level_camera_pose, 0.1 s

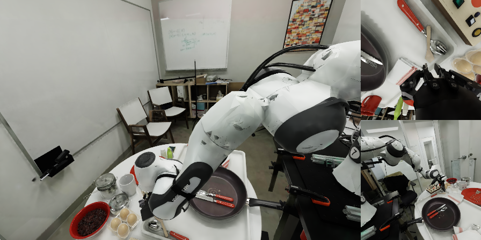R -165 655 440, -5 99 15, -93 0 -36, 29. Camera 712, -4 44 90, 100 8 0
R459664360495599515407500464029

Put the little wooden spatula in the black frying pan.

R459666359496599514407501463052
